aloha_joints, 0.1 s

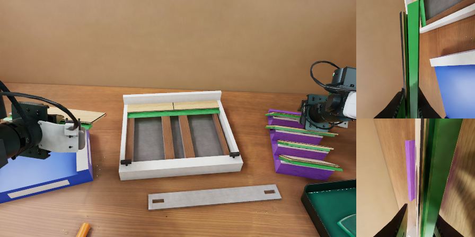R joints -16 124 89 -14 -13 83, 548 -377 86, 68 2 -73, -73 10 -68, 25. L joints 10 61 41 -12 16 100, 346 272 218, 86 -10 -51, -50 7 -86, 12. Camera -19 8 590, 72 0 -69, 3 -100 3
[0.175, 1.065, 0.716, -0.202, 0.271, 1.744, 0.13, -0.285, 2.170, 1.559, -0.239, -0.227, 1.444, 0.27]

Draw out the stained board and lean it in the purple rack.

[0.175, 1.065, 0.716, -0.202, 0.271, 1.744, 0.00, -0.277, 2.174, 1.555, -0.237, -0.221, 1.453, 0.28]
